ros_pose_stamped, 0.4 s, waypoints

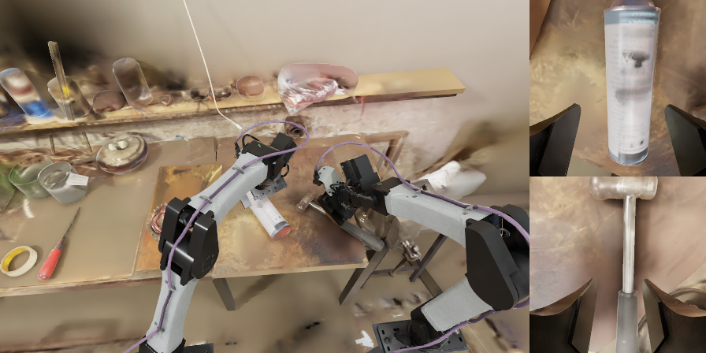R 341 -166 72, 46 37 -81, 71 -70 8, 47. L 397 54 109, 44 23 -87, 44 -90 -1, 87. Camera -94 65 807, 63 -4 -78, -10 -99 -3
right_pose: {position: {x: 0.3407, y: -0.1661, z: 0.0723}, orientation: {x: -0.871, y: -0.380, z: -0.299, w: 0.084}}
right_gripper: {position: 0.0471}
left_pose: {position: {x: 0.3973, y: 0.0540, z: 0.1088}, orientation: {x: -0.941, y: -0.219, z: -0.250, w: 0.065}}
left_gripper: {position: 0.0870}

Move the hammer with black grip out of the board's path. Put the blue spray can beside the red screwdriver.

right_pose: {position: {x: 0.3538, y: -0.1706, z: 0.0516}, orientation: {x: -0.873, y: -0.379, z: -0.297, w: 0.083}}
right_gripper: {position: 0.0459}
left_pose: {position: {x: 0.3982, y: 0.0467, z: 0.0784}, orientation: {x: -0.942, y: -0.217, z: -0.247, w: 0.067}}
